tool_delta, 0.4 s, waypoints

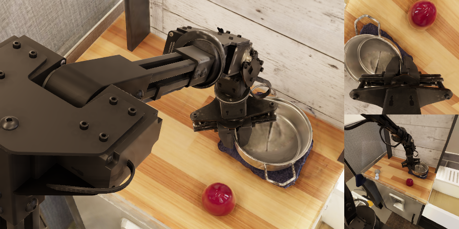R 77 559 325, 12 99 1, -99 12 -8, 6. Camera 599, 0 85 53, 100 0 0

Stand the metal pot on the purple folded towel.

R503500503500501500494
